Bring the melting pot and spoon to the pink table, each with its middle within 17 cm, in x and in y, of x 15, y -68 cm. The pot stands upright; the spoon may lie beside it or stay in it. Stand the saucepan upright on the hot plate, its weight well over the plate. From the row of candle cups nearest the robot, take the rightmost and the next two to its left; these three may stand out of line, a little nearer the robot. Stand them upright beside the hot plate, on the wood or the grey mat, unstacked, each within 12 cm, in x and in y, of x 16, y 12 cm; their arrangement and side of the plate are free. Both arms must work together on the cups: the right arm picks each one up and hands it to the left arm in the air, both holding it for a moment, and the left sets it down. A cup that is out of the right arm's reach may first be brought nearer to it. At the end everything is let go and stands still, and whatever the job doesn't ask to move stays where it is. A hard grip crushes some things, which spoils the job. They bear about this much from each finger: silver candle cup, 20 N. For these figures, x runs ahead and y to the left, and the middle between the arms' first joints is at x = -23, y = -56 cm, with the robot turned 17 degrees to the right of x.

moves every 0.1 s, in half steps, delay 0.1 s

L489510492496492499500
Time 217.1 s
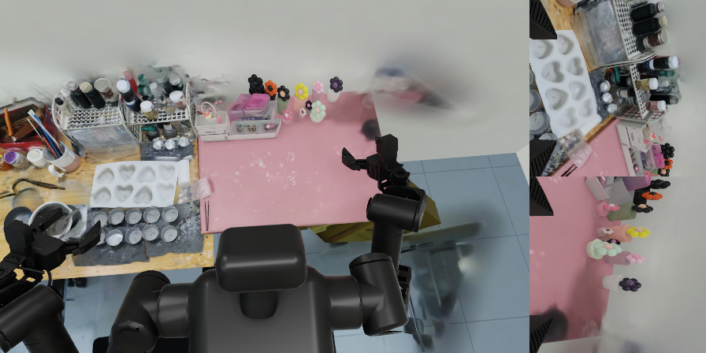C568 R576752388473556578594498535108e579749265 L381725318523557579596503471108e404731210

L477520483492484498500
L456538466486470499486
L438554454482458498486
L432562445478452496477
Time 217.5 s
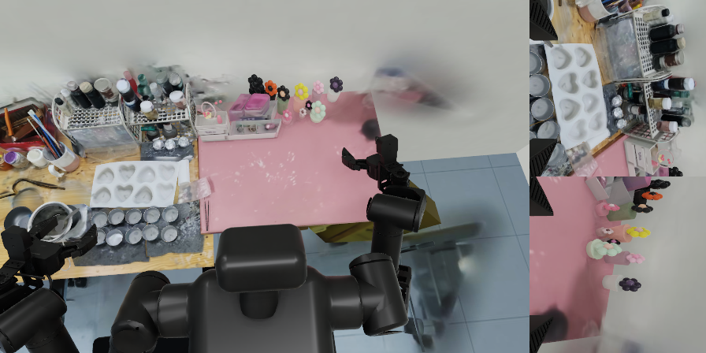C568 R576752388473556578594498535108e579749265 L373731314510562577599500487103e406731209

L430564443477448495483
L428564442476448497479
L432564445477450495485
L440564455480456496483
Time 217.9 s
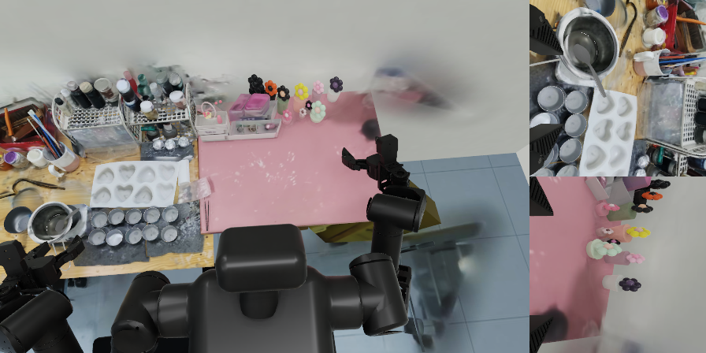C568 R576752388473556578594498535108e579749265 L359744303486574565597498524078e408730207

L430568445478452496489e474436458
L441560449482460496491e482450468
L456552458486468497495e491462474
L475530472492482498500e497478485
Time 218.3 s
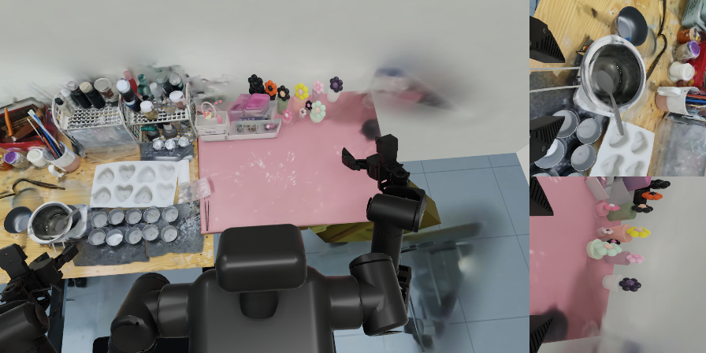C568 R576752388473556578594498535108e579749265 L350755297474580554590500544064e406724202

L494512489
hold
hold
hold
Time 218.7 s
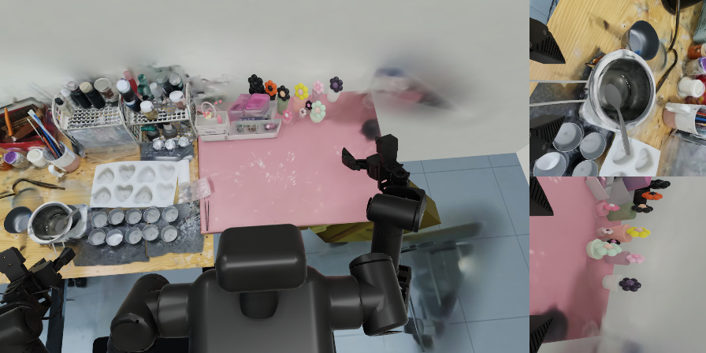C568 R576752388473556578594498535108e579749265 L348757295472581551588500548062e405722201

L499510506500500500494
L498516512498498500494
L496530522498498498488
L492538531502498498490e487482495
L490540527500498500493e487470485
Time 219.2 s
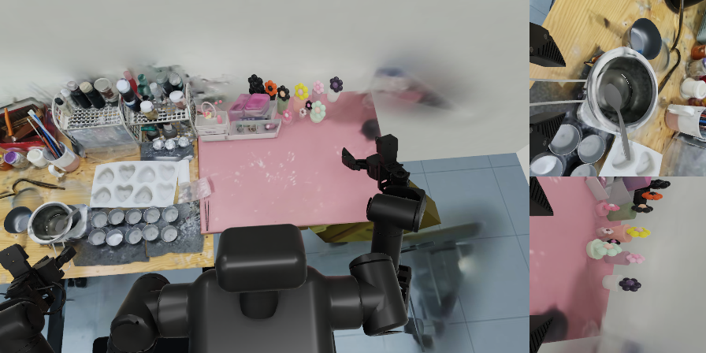C568 R576752388473556578594498535108e579749265 L346761298471581550587500549053e404723202

L493540513
L496524509
L497514505e491480492
L497506505500500500460e490474488
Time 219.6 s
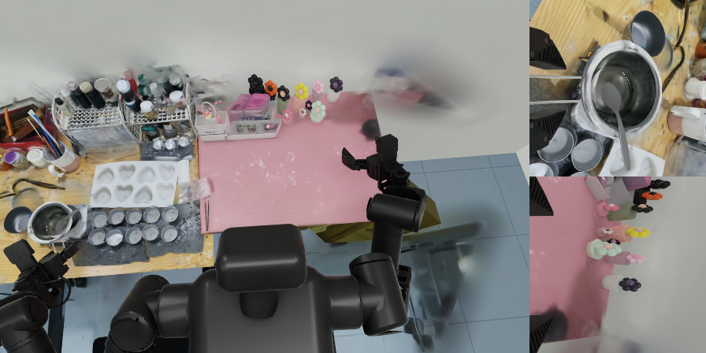C568 R576752388473556578594498535108e579749265 L345767301471582550587500550049e402720201

L498508498498500500460
L500504500500500500461
L500502500500500498471
L502502500500500498471
